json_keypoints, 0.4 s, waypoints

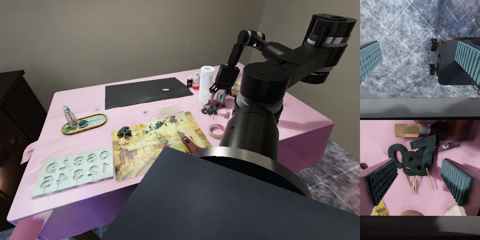R 230 -882 82, 19 6 -98, -85 -49 -19, 56. L 367 432 181, 0 1 -100, -1 -100 -1, 84. Base. Head -65 40. Camera 72 -51 642, 32 -68 -65, -91 -42 -1
{"right": {"points": [208.1, -889.4, 199.7, 262.5, -863.5, 89.2, 198.1, -900.2, 74.7]}, "left": {"points": [367.4, 430.9, 301.0, 366.8, 379.7, 180.5, 367.5, 484.1, 181.4]}, "base": [0.0, 0.0, 0.000], "head": [-1.135, 0.697]}

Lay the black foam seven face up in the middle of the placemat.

{"right": {"points": [203.3, -894.0, 199.9, 258.9, -867.8, 89.7, 192.5, -905.6, 74.7]}, "left": {"points": [367.5, 430.8, 301.0, 366.8, 379.7, 180.5, 367.7, 484.1, 181.5]}}
